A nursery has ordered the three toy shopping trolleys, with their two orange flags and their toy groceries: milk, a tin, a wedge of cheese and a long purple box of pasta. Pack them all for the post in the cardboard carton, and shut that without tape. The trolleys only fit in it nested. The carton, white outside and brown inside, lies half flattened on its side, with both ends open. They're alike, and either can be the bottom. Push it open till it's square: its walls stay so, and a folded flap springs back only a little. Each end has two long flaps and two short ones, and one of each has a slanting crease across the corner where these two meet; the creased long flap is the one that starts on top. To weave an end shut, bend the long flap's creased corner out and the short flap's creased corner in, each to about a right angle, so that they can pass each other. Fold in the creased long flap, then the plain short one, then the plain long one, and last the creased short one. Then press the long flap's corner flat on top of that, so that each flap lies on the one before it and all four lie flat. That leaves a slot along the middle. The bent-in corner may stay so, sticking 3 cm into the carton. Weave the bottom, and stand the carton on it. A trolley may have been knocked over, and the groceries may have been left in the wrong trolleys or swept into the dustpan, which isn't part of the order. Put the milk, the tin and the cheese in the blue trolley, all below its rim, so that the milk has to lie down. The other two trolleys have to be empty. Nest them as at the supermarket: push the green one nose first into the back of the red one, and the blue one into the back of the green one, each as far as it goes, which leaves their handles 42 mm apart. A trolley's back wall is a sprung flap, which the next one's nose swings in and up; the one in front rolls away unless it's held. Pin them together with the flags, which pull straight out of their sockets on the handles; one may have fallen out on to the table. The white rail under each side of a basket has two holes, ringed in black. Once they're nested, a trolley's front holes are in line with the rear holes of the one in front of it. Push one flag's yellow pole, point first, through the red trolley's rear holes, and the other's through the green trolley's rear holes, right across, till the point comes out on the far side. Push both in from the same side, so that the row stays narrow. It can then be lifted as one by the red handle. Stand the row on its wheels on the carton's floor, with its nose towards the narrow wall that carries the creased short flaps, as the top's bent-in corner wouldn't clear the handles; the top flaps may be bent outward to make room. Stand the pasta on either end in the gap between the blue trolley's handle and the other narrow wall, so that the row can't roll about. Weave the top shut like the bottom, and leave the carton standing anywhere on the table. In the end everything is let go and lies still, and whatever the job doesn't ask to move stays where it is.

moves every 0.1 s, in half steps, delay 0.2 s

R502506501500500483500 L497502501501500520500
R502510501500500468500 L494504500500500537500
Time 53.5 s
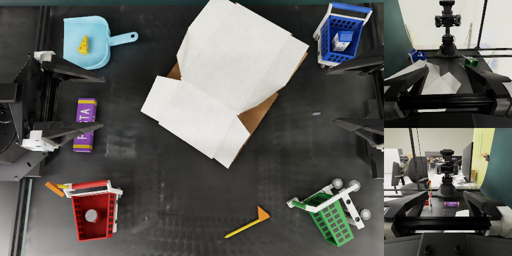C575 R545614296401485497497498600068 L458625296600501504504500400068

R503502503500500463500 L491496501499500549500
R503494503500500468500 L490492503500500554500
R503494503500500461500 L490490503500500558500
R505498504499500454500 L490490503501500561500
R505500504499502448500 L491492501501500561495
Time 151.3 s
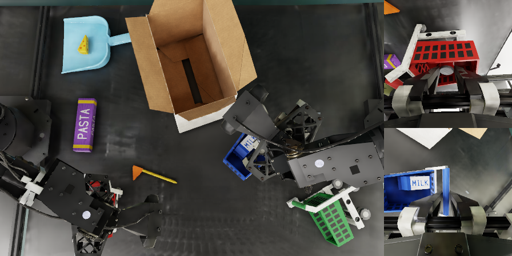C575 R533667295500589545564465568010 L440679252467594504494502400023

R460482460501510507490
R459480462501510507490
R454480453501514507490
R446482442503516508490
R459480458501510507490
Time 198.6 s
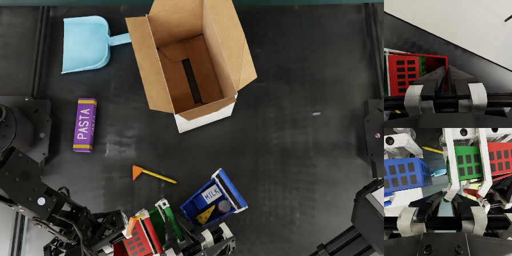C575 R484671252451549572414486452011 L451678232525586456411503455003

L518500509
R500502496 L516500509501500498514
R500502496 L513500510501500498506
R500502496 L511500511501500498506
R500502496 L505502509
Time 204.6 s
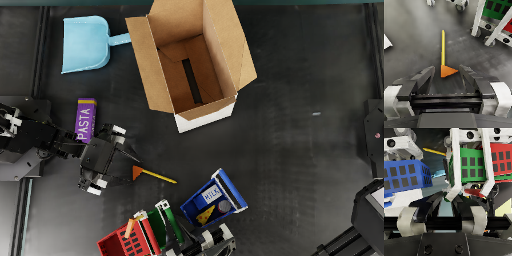C575 R484672252451550572414486451011 L459696277573565479469504405045

hold
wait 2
L503506497
L505512493500502500500
L507512492
L509512495
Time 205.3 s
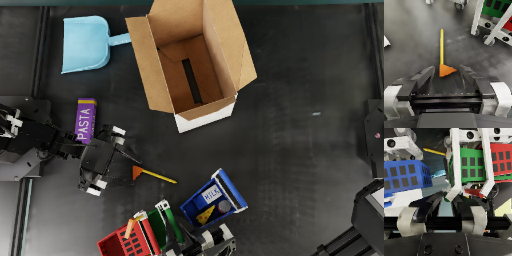C575 R484672252451550572414486451011 L459697277573565479469504405045

L510510496
L512510496
L512510496
L507508499
L503506499
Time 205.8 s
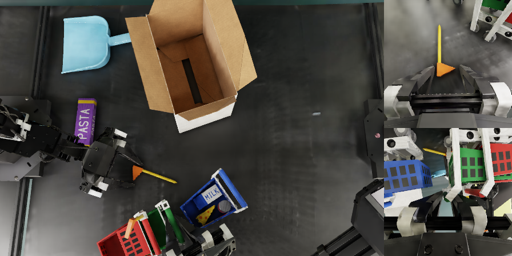C575 R484672252451550572414486451011 L459700276574564478469504405045

L502506501501502503495
L500506500501502503495
L502506501
L503506503
L500506504
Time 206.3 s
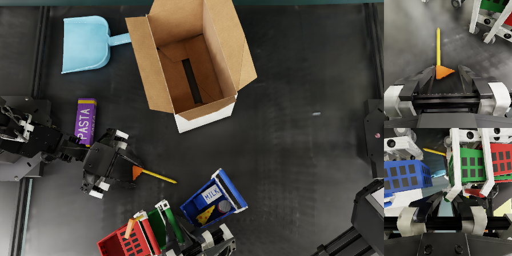C575 R484672252451550572414486451011 L460700275574563477467504406041

L500506504
L503506503501498503491
L500506504501498503491
L500506504501498503494
L500506504
L500506504
L500506504
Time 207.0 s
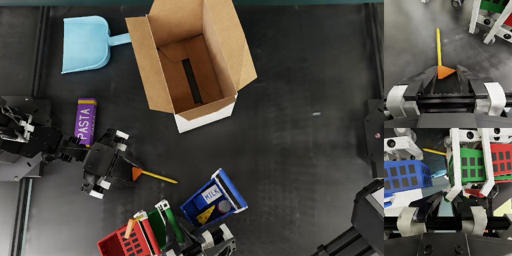C575 R484672252451550572414486451011 L460700275574563477468504406033

L500506504501500503489
L500506504501500503489
L500506504501500503490
L500506504
L499508504
L501506503
L500506504
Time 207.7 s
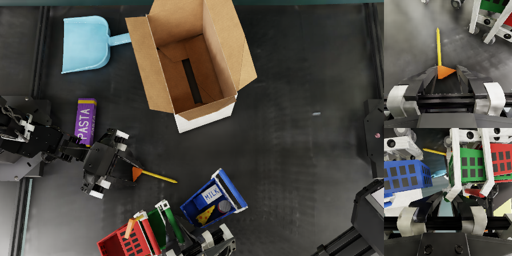C575 R484672252451550572414486451011 L460700275574563477467504406032

L500506504
L500506504
L501506503
L501506503
L500506504
L500506504
R500502500501500496490 L500506504
R496500499 L500506504
R496498499504500495490 L500506504
R496500499505498493490 L500506504
R496500499503498493490 L501506503
R496500499503500493490 L501506503
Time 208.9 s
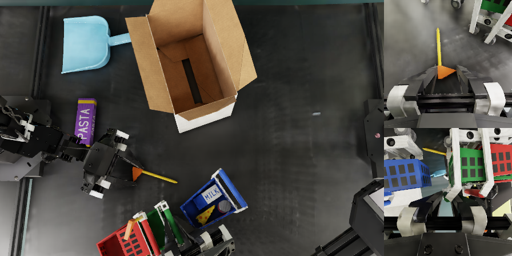C575 R483671251452550572414489451011 L460700275574563477467504406032

R496502500503500493490 L499506504
R496504499503500493490 L499506504
R496504500504500491490 L500506504
R497506501504500491490 L500506504
R497504501504500491490 L500506504
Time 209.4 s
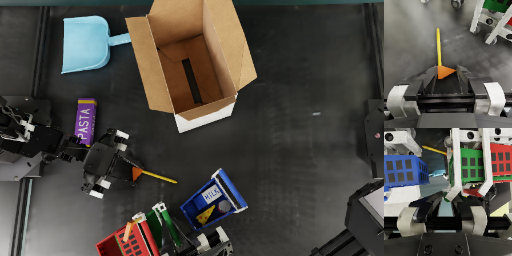C575 R482671251454550573414493450011 L460700275574563477467504406032

R497504503504500491490 L500506504
R497504501503500493490 L500506504
R499506504 L500506504
R500508504 L501506503
R500508504 L499506504
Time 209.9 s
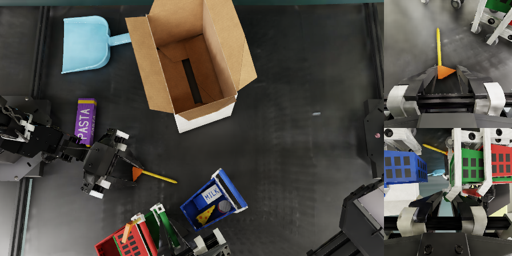C575 R482670250455551574413497450011 L460700275574563477467504406032

R502508505 L499506504
R500506504 L500506504
R500504504 L500506504
R500506504 L500506504
R501504503 L500506504
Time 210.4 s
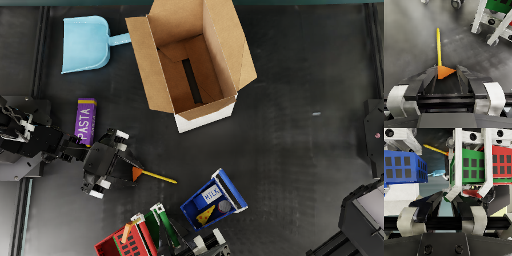C575 R482670250456551574413498450011 L460700275574563477467504406032

R501502503 L499482504
R501502503 L499458504500502504490
L495452502499510502490
L494458504499518497490
L488474508501524496490
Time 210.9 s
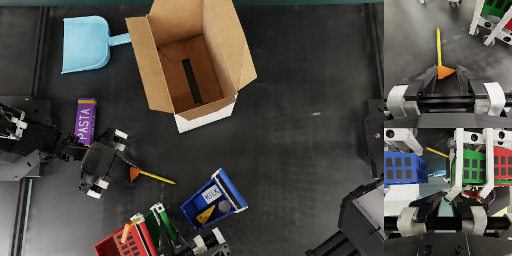C575 R482671251456551574413498450011 L459695275571565474464503407032

L483484510503528499490
L479490509501532498490
L478490506501536496490
L478488506500538496490
L478488506501542496490
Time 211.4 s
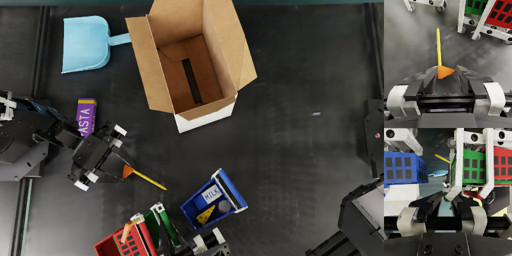C575 R482671251456551574413498450011 L455692276564565459444503417032

L482486508501542496490
L482486508502542494490
L481488510500542494490
L481490510500542496490
L492494510501526498490
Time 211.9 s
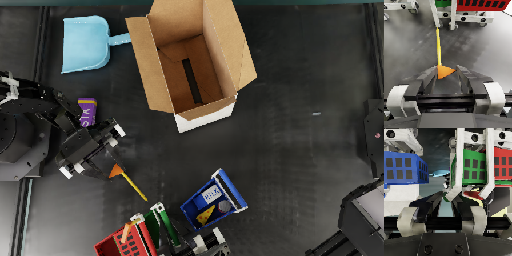C575 R482671251456551574413499450011 L448691276548564440420503440032

L494496509501524498490
L493496506501528498490
L497494507501520498490
L506498502501508498490
L512500496
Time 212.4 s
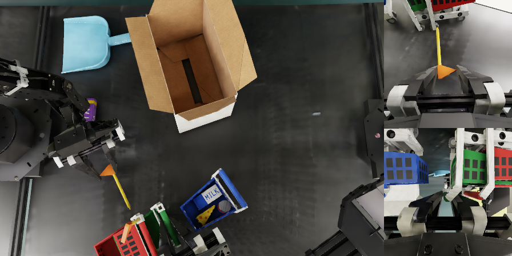C575 R482671251456551574413499450011 L444690276533563430409504460032

L516500493501500498490
L517502490
L515500495
L514500502
L513498505
